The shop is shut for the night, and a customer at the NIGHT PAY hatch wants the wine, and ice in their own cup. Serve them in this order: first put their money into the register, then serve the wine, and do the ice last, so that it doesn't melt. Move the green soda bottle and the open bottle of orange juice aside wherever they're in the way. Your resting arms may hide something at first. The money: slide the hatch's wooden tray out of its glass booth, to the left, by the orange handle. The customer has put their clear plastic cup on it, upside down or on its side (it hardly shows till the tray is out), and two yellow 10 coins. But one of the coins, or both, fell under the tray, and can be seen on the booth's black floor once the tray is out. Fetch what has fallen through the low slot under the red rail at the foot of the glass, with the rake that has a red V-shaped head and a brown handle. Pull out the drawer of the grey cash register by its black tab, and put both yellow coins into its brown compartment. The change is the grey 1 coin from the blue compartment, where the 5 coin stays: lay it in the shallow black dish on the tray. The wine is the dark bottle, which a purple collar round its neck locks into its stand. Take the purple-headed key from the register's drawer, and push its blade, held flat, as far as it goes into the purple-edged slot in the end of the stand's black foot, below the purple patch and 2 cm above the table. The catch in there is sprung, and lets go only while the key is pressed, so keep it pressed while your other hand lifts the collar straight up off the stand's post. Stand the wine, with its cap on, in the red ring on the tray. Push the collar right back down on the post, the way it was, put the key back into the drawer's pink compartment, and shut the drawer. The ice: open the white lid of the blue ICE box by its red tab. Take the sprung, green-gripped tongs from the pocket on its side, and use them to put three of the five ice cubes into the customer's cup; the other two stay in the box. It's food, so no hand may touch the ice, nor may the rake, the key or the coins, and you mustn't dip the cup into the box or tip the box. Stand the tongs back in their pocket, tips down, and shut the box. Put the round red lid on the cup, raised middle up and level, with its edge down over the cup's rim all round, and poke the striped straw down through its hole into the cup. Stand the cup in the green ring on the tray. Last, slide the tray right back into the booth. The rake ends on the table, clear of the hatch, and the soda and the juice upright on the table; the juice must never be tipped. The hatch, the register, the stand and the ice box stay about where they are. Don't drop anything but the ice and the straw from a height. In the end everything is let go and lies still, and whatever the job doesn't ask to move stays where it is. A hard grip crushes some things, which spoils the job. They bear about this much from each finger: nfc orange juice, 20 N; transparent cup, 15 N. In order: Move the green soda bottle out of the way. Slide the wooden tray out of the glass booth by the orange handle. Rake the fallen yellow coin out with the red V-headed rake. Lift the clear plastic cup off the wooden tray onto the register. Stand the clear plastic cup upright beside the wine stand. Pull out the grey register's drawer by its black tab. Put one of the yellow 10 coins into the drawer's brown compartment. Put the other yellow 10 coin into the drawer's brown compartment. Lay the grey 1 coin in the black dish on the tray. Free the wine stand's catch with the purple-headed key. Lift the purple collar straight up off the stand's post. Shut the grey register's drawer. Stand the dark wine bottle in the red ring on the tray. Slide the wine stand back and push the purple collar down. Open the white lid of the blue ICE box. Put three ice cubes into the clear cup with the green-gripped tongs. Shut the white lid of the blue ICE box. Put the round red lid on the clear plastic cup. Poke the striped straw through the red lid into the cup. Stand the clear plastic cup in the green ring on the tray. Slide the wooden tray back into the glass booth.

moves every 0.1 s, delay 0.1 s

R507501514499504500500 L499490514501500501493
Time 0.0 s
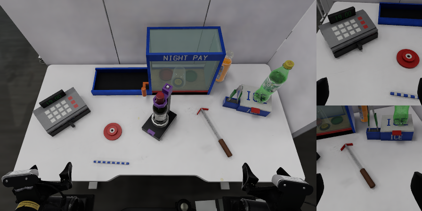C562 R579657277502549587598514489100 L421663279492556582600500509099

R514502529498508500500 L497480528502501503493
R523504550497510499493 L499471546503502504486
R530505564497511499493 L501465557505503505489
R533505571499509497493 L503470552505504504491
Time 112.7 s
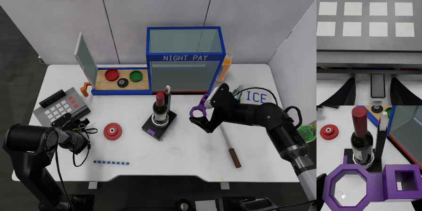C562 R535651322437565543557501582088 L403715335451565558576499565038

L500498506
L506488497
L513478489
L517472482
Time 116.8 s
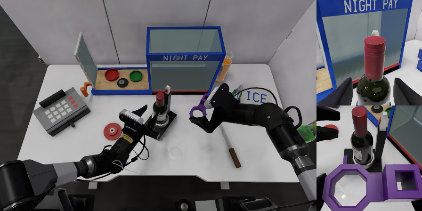C562 R535651322437565543557501582088 L498666328551518584585499448045

L500498501
L500498501
hold
hold
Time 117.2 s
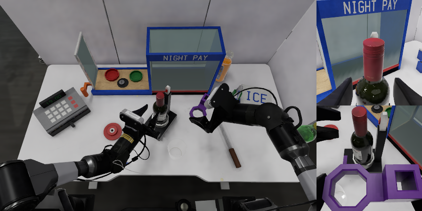C562 R535651322437565543557501582088 L498665329552518584585499448045

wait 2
L505502509
L511503518
L516504525
L517505526
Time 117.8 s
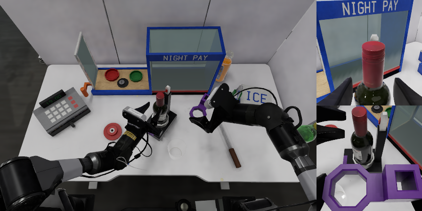C562 R535651322437565543557501582088 L501665332551517584586499448045

L515506522
L512506518
L508505511
L504504505
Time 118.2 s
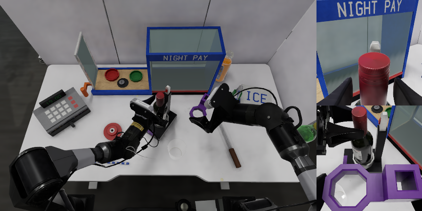C562 R535651322437565543557501582088 L505666340551516584586499448045

L501503500
L501503499
L500503499
L500503499
L500502499
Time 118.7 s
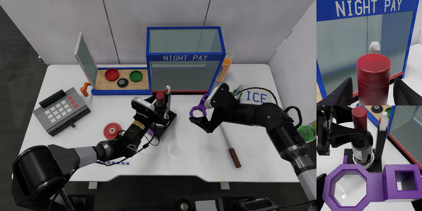C562 R535651322437565543557501582088 L506667341551517584585499448045

hold
L500501500500501500462
L500500500500501500462
L500500500500500500477
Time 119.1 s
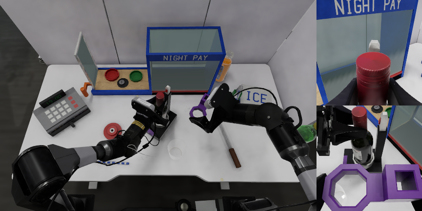C562 R535651322437565543557501582088 L506667341552518584585499447030

L500500499500500500479
L500500499500500500479
L499500500500500500479
L499488500
L499475500
L499464500
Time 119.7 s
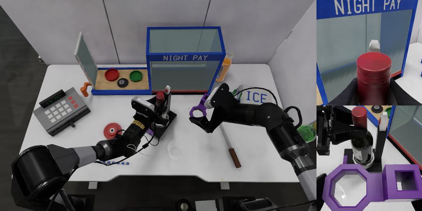C562 R535651322437565543557501582088 L506667340552519583585499447029

L499452501
L498441503505499497490
L496430506508498494490
L482432513510498492490
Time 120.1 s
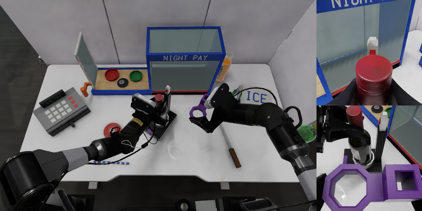C562 R535651322437565543557501582088 L505666339552530580584500446029

L469440519511497492490
L459449527511495492490
L454454532513493496490
L449455543516486499490
